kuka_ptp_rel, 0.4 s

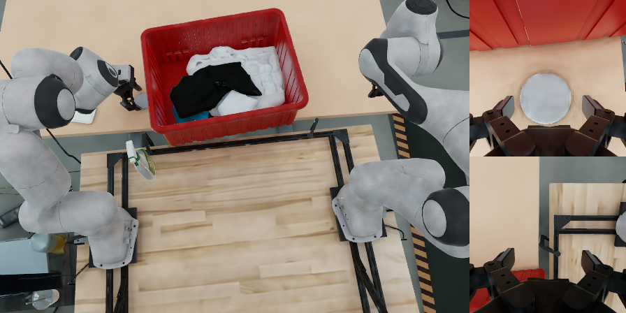R joints -1 -40 0 -153 -1 112 46, 330 -471 302, -1 -1 -100, -100 3 1, 85. L joints -2 22 -6 -132 -40 149 75, 506 353 35, -2 -36 -93, -100 2 1, 85. Camera -183 5 1217, 32 -2 -95, -10 -100 -1

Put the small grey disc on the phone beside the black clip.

L: PTP_REL {A1 -0.16, A2 1.18, A3 -0.40, A4 0.30, A5 -0.70, A6 0.96, A7 0.47}
L: GRIP(84.7)
